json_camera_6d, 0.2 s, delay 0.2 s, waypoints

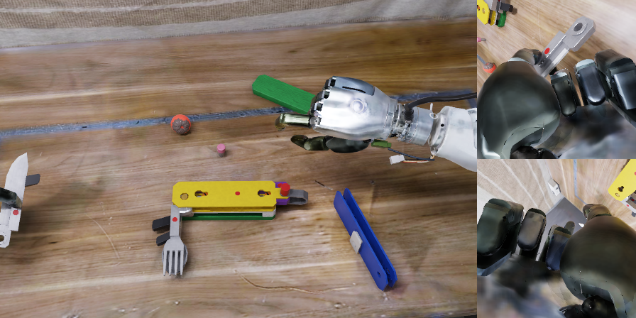R 81 -41 839, -67 14 73, 66 57 49, 22, tips -9 -143 243, -9 -173 244, 5 -144 145, 30 -140 147, 46 -147 132. L -368 76 880, 83 41 38, -50 23 84, 11, tips -42 154 229, -42 175 229, -22 150 141, 1 149 140, 15 160 128. Camera 881, 0 -57 -82
{"right": {"position": [0.081, -0.041, 0.839], "rotation": [0.342, -0.811, 0.474, 0.660, 0.567, 0.493], "gripper": 0.022, "thumb": [-0.009, -0.143, 0.243], "index": [-0.009, -0.173, 0.244], "middle": [0.005, -0.144, 0.145], "ring": [0.030, -0.140, 0.147], "little": [0.046, -0.147, 0.132]}, "left": {"position": [-0.368, 0.076, 0.880], "rotation": [-0.260, 0.883, -0.392, -0.495, 0.226, 0.839], "gripper": 0.011, "thumb": [-0.042, 0.154, 0.229], "index": [-0.042, 0.175, 0.229], "middle": [-0.022, 0.150, 0.141], "ring": [0.001, 0.149, 0.140], "little": [0.015, 0.160, 0.128]}}

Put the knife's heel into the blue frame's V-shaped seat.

{"right": {"position": [0.039, -0.041, 0.822], "rotation": [0.190, -0.876, 0.443, 0.610, 0.459, 0.646], "gripper": 0.021, "thumb": [-0.009, -0.143, 0.243], "index": [-0.009, -0.173, 0.244], "middle": [0.005, -0.144, 0.145], "ring": [0.030, -0.140, 0.147], "little": [0.046, -0.147, 0.132]}, "left": {"position": [-0.307, 0.063, 0.872], "rotation": [-0.196, 0.895, -0.400, -0.327, 0.325, 0.887], "gripper": 0.000, "thumb": [-0.042, 0.154, 0.229], "index": [-0.042, 0.175, 0.229], "middle": [-0.022, 0.150, 0.141], "ring": [0.001, 0.149, 0.140], "little": [0.015, 0.160, 0.128]}}
